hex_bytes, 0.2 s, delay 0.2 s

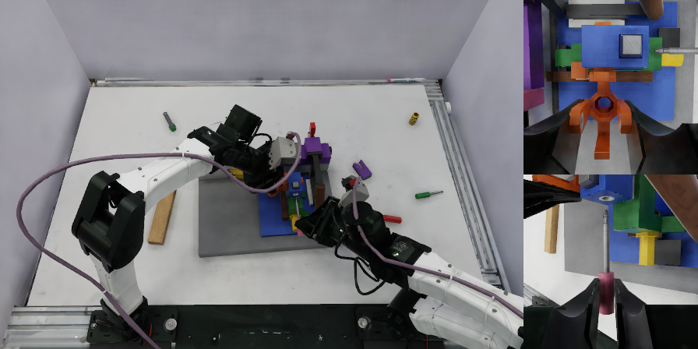R 94 823 367, -55 49 67, 71 70 7, 14. L 25 823 478, 72 69 6, 7 1 -100, 40. Camera 954, 0 86 52, 100 0 0

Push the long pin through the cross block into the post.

81D80280A800800800FFF800800800800800800FFF
